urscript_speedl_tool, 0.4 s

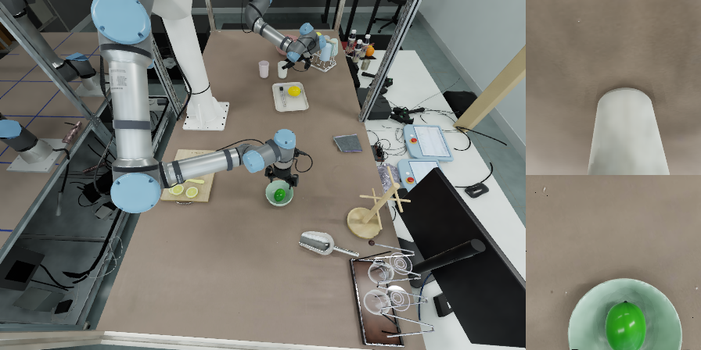R 61 890 548, 0 100 0, 91 0 -40, 88. L 128 918 1590, -77 60 20, -25 0 -97, 88. Camera 1009, -2 83 56, 100 3 0

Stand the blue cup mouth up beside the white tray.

speedl(in_tool([0.000, 0.000, 0.000, 0.00, 0.00, 0.00]), a=5) # right
rq_move(0) # right
speedl(in_tool([-0.034, -0.003, -0.050, 0.00, 0.68, -0.14]), a=5) # left
rq_move(0) # left
